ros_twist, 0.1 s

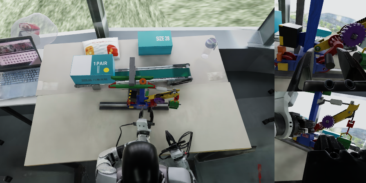R 209 -127 127, 89 37 28, 29 -92 27, 0. L 329 -38 136, 99 -15 7, -16 -96 21, 38. Camera -30 8 1063, 45 0 -90, -3 -100 -2

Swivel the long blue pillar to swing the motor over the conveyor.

right_twist: {linear: {x: 0.000, y: 0.000, z: 0.000}, angular: {x: 0.00, y: 0.00, z: 0.00}}
right_gripper: {position: 0.000}
left_twist: {linear: {x: 0.000, y: 0.000, z: 0.000}, angular: {x: 0.00, y: 0.00, z: 0.00}}
left_gripper: {position: 0.038}
